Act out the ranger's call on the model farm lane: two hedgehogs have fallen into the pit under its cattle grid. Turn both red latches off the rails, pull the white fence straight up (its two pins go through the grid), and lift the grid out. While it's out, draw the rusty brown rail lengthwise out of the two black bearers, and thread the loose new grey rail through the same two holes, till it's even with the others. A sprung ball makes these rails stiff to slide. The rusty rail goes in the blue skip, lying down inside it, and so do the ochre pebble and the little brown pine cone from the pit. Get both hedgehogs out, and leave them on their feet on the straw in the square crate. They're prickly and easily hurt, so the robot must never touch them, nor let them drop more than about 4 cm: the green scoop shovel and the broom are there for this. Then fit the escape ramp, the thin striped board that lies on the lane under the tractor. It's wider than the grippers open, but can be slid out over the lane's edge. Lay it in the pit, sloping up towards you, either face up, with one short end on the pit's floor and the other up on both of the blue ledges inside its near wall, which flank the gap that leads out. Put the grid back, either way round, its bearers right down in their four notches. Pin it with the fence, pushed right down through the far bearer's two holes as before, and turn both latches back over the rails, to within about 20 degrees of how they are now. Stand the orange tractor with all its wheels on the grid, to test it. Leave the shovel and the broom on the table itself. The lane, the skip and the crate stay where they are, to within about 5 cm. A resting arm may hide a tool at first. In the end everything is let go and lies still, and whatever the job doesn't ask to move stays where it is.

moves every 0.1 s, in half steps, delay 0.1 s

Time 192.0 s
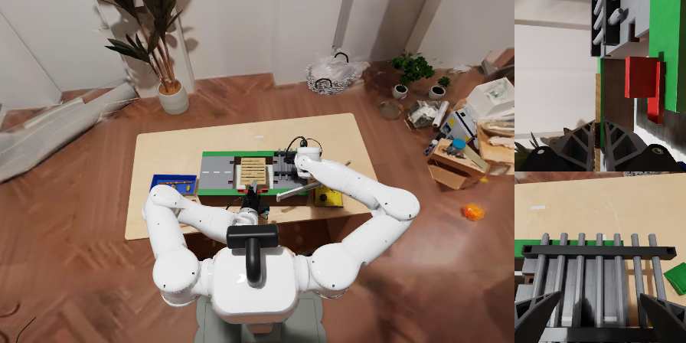C559 R538771429501582558600500498072e598709343 L490780410516521597501598479004e414725357

L499550507
L500548503
L502544501
L501532498
L500526497
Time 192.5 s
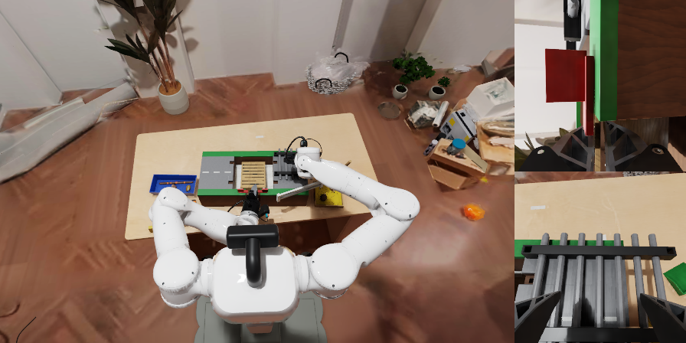C559 R538771429501582558600500498072e598709343 L490791412516521597500598479004e419729357

L501522498
L500522497
L501518498
L500518497
L501516498
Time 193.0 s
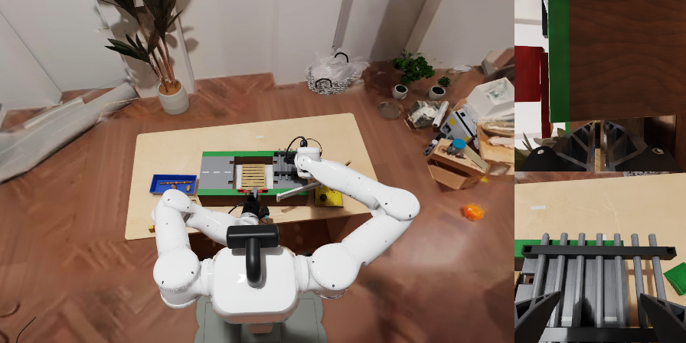C559 R538771429501582558600500498072e598709343 L490796412516521597500598479004e420732357

L501514498
L503510497
L501508496
L500506497
L501504498
